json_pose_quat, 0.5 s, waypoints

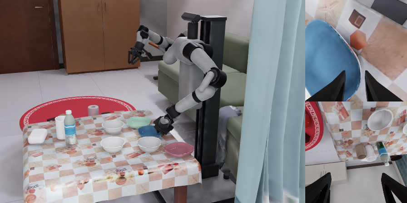R 282 -243 374, 51 11 -85, 1 99 14, 70. L 226 122 36, -3 -54 -84, -48 74 -47, 27. Camera 881 1759 873, -33 -88 -34, -94 35 0
{"right": {"position": [0.282, -0.243, 0.374], "rotation": [0.266, 0.022, 0.961, 0.065], "gripper": 0.070}, "left": {"position": [0.226, 0.122, 0.036], "rotation": [0.084, 0.234, -0.930, 0.271], "gripper": 0.027}}

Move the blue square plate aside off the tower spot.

{"right": {"position": [0.284, -0.242, 0.346], "rotation": [0.245, 0.033, 0.965, 0.087], "gripper": 0.062}, "left": {"position": [0.228, 0.120, 0.026], "rotation": [0.085, 0.231, -0.932, 0.267], "gripper": 0.024}}
